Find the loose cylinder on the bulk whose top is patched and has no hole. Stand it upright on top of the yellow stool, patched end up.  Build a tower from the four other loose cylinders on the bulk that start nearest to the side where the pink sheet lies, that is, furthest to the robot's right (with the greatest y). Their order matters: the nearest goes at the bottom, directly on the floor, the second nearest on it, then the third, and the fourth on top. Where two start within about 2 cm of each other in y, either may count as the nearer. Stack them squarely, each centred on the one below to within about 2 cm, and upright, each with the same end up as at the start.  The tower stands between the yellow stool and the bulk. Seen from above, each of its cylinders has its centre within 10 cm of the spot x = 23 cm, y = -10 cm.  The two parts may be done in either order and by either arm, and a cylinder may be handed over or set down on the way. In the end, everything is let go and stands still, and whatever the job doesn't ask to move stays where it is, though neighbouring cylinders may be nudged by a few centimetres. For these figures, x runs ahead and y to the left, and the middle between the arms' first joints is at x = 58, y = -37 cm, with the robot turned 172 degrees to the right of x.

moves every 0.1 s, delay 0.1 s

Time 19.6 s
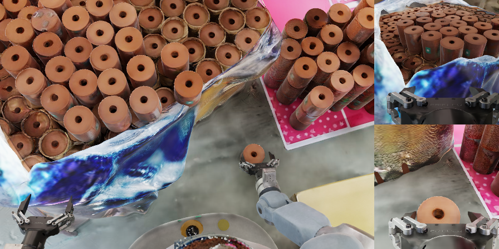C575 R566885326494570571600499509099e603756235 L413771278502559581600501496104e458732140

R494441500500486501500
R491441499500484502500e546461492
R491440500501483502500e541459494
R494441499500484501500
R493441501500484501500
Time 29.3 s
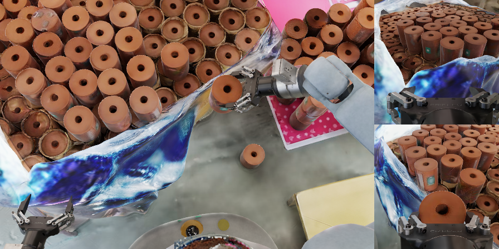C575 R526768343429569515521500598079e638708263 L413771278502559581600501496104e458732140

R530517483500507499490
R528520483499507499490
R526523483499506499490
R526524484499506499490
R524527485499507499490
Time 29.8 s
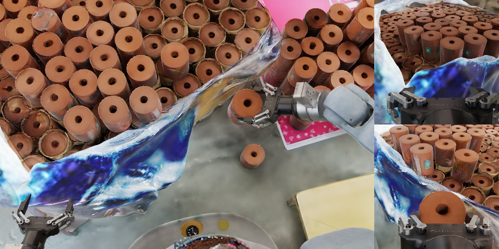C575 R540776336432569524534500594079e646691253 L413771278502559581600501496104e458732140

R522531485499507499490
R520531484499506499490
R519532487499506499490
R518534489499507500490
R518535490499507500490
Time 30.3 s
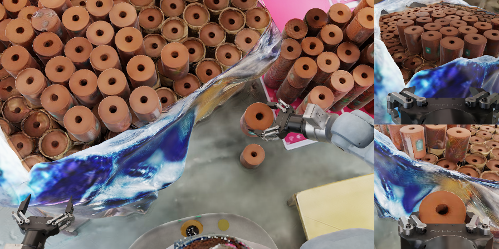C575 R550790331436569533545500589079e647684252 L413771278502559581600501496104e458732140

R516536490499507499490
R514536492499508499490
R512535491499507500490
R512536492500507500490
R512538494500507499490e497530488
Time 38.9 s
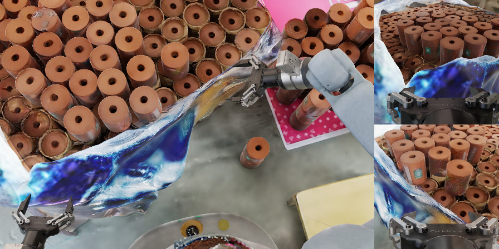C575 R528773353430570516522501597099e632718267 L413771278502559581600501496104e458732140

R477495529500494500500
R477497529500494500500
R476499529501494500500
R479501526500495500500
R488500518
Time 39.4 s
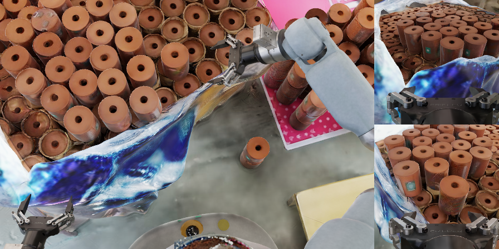C575 R514772365428570507510500600099e618723283 L413771278502559581600501496104e458732140

R492501516500498500500
R491502514
R488501513500498500500
R492500511
R494500510500499500500
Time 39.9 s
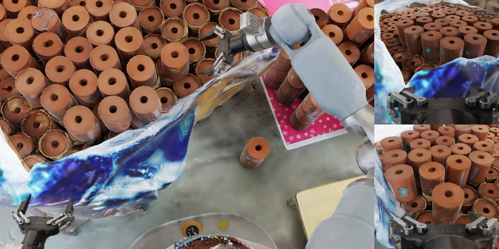C575 R508772372428570503505501600099e609724291 L413771278502559581600501496104e458732140

R496500508
R497500507e496494507
R497500506500499500500e497494507
R498500507
R498500507
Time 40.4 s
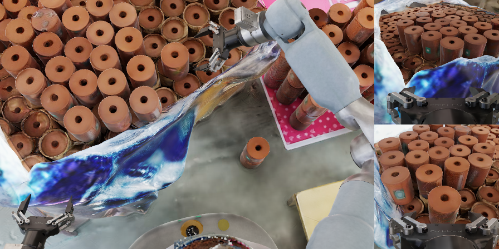C575 R505773374428569502503501600099e606722295 L413771278502559581600501496104e458732140

R497500505
R499499503
R500499502
R501499502
R501499502
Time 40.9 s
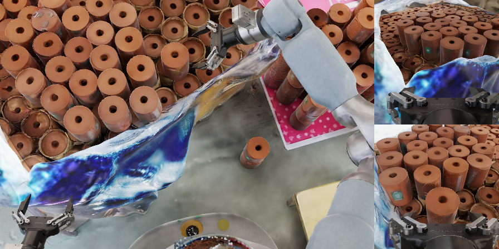C575 R504773376428569502503501600099e604722296 L413771278502559581600501496104e458732140

R501499502
R501499502
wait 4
R489510501
R480519502
R483516500
R489515500
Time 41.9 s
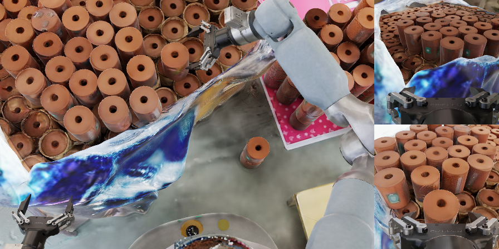C575 R499777376428569502503500600099e600724297 L413771278502559581600501496104e458732140

R489515502
R487515499
R491513499
R493511500
R494509499
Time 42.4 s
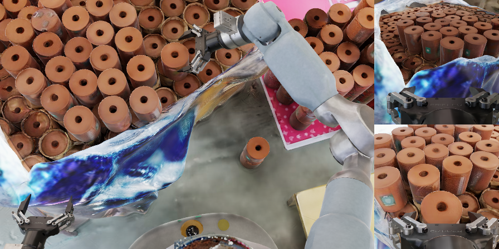C575 R493782377428569502503500600099e596726298 L413771278502559581600501496104e458732140

R495508499
R497507500
R497507500
R497507500
R496506499
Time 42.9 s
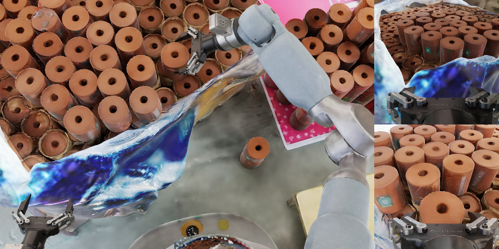C575 R491785377428569502503500600099e594727299 L413771278502559581600501496104e458732140

R497505499
R499504499
R500503499
R501502499
R501502499
R501502499
R500502499
R500502499
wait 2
R500501500500499500460
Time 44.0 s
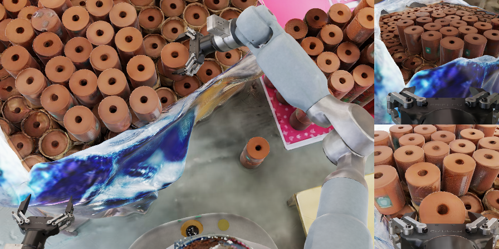C575 R489786377428569502503501600099e593728299 L413771278502559581600501496104e458732140

R501501500500499500460
R500500500500500500460
R500499501500500500460
R500499501501500500460
R500499501501500500460
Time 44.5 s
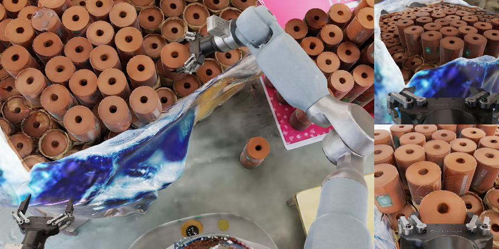C575 R490787377428570501503501600079e593727299 L413771278502559581600501496104e458732140

R500480501
R500461501
R497443503
R495436504
R496459503
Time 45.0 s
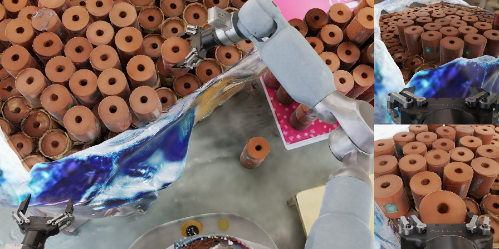C575 R490774376429571501503501600079e595724300 L413771278502559581600501496104e458732140

R497482503
R499496500
R499496500
R499495501
R499495501
R499495501
R499495501
R498495501
R499495501
R499496501
R499496501
R499496501
R510496492500501501490
R521496484
R529500479500503500490
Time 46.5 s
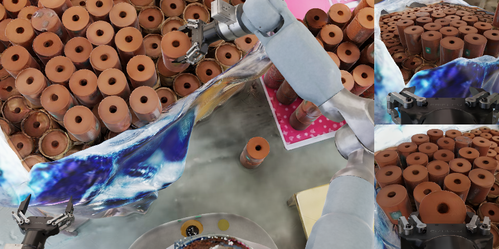C575 R493767375428569502503500600079e600722299 L413771278502559581600501496104e458732140

R527499477500505500490
R524498477500504500490
R524498477501504500490
R525499477501505500490
R525500476500505500490
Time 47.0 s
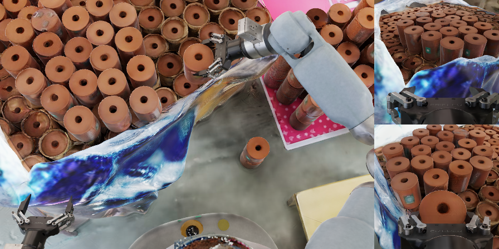C575 R508767365429570509512500599079e616722286 L413771278502559581600501496104e458732140

R525499476500504500490
R527500476500504500490e530483470
R526500478500505500490e529480471
R526504477500505500490
R525505476500504500490
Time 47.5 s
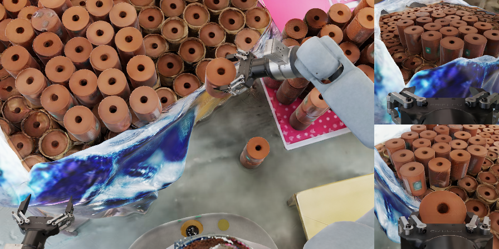C575 R522767354430569515522501598079e631715271 L413771278502559581600501496104e458732140

R526505477500504499490
R525507478501505500490
R525510477501505500490
R525513477499504499490
R524515479499504500490
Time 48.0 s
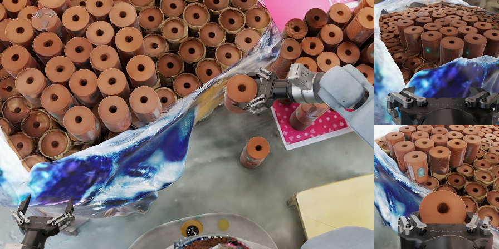C575 R536770344431569522531500595079e642702257 L413771278502559581600501496104e458732140

R524518480500505500490e511455488
R523521479499505499490
R521524479499504499490
R520527480499504499490
R519528481499505499490
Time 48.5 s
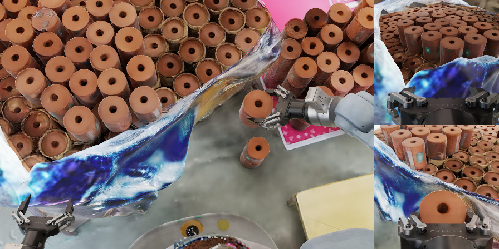C575 R548779336434569529540500592079e647683252 L413771278502559581600501496104e458732140

R516530483499505500490
R515532484499505500490
R515532487499505500490
R513533489499505500490
R512535491500505500490
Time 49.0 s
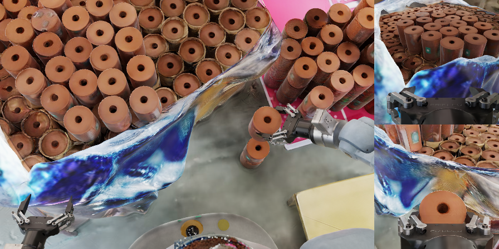C575 R556794330437569534548500588079e647681252 L413771278502559581600501496104e458732140

R511535491500505500490
R509535492499505500490
R508536494499505500490
R507535495500506500490
R507535496500506499490
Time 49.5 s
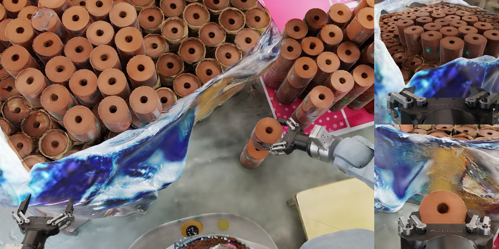C575 R560811327440569540556501583079e646693249 L413771278502559581600501496104e458732140

R504536495500505500490
R504536496500505500490e493535485
R505536497499504499490e491535485
R504531500500504500490
R504525501501503500490
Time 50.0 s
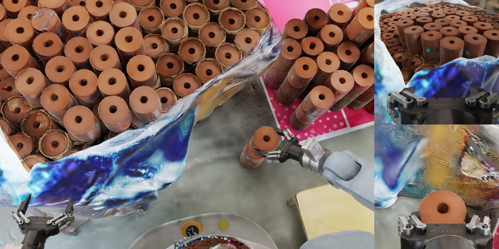C575 R562829325444570545563501578079e643709243 L413771278502559581600501496104e458732140

R503521500500502500490
R502514501
R500510502
R500510501
R500510500
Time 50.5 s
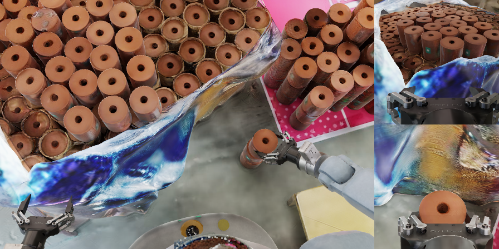C575 R563837325445570546565501576079e640717242 L413771278502559581600501496104e458732140

R500508500
R500506501
R500505500
R500505500
R499506500
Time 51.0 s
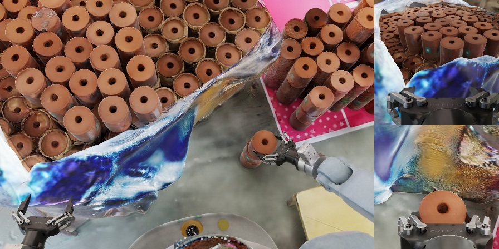C575 R563841325445570546565501576079e639720241 L413771278502559581600501496104e458732140

R499505500
R500502500
hold
hold
hold
R499499501501500500521
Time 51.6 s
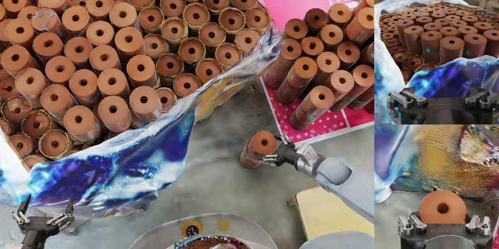C575 R563843325445570546565501576079e638721241 L413771278502559581600501496104e458732140

R499500500500500500521
R499501499500500500519
R501502498499500499507
R501502498
R501502498
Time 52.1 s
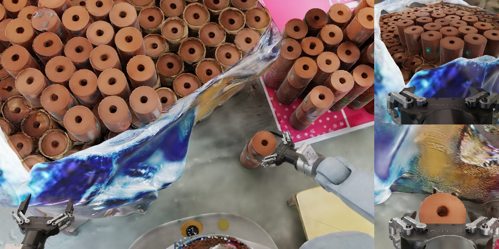C575 R562842326445569547565501576099e638721241 L413771278502559581600501496104e458732140

R501502498
R502502498
R502502498
R502502498
R502502498
R502502498
R501502498
R500502498
R500501498
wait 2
R500501498
R500501498
hold
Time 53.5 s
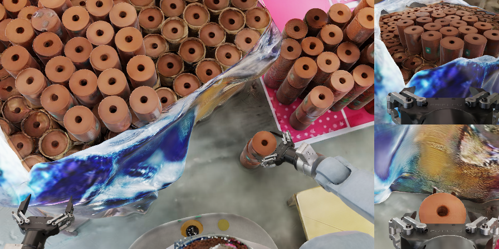C575 R562842325445570546565500576099e638720242 L413771278502559581600501496104e458732140

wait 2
R500485500500500500495
R500469500500500500495
R498451503501496501500
R494442502501491501500
R492439504501489500500
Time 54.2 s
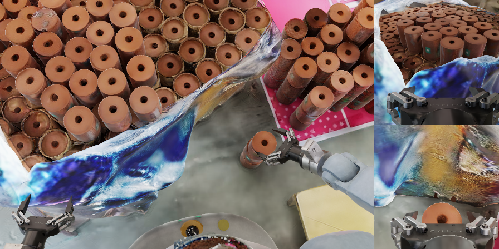C575 R563829325444570544562501578095e643709243 L413771278502559581600501496104e458732140

R489440504501488500500
R485441506501488501500e506459510
R483442509501488501500e503464509
R478444512500488500500
R475447514500488500500
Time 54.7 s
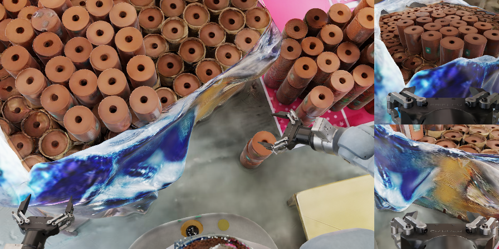C575 R557800327436570531544501590095e647689249 L413771278502559581600501496104e458732140

R468448521502488501500
R465453524502489501500
R465462524502491502500
R469471524502492501500
R473478522502494501500
